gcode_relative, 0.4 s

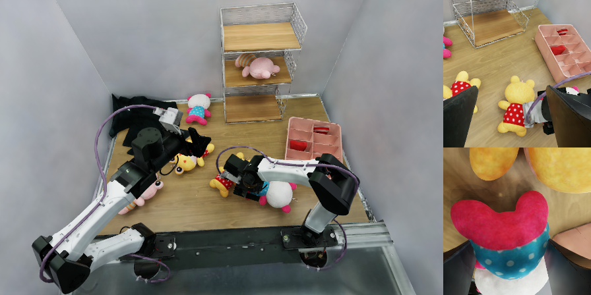R 201 -138 50, 29 -8 -95, 88 -37 30, 75. L 271 80 334, 78 -62 -14, -57 -78 27, 82. Camera -192 12 935, 56 -1 -83, -6 -100 -3

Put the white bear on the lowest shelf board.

T1 G91 G1 X-4.2 Y-22.6 Z29.8 A-2.1 B-3.6 C1.6 S34.7
